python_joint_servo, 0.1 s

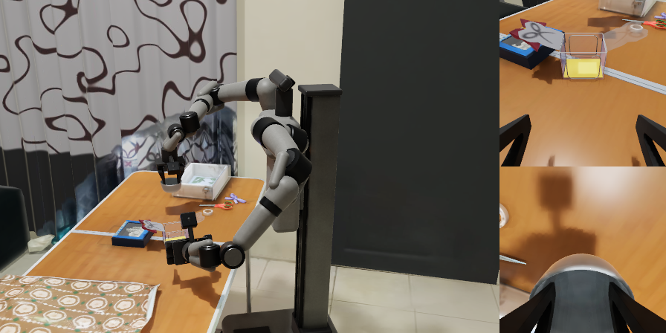R joints -69 46 -69 -128 -7 65 -78, 421 -73 117, -1 0 -100, 99 11 -1, 45. L joints -27 87 -55 -85 67 -45 -81, 393 323 75, 15 -94 -31, -99 -16 0, 88. Torso joints 509. Base. Camera 439 1741 838, -15 -93 -34, -99 16 0
right.servo_j([-1.211, 0.806, -1.199, -2.229, -0.118, 1.127, -1.369])
right.gripper.move(0.045)
left.servo_j([-0.471, 1.520, -0.953, -1.479, 1.177, -0.778, -1.408])
left.gripper.move(0.088)
torso.move(0.509)
base.move(0.000, 0.000, 0.000)

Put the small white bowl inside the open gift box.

right.servo_j([-1.232, 0.608, -1.222, -2.154, -0.131, 1.239, -1.377])
right.gripper.move(0.054)
left.gripper.move(0.090)
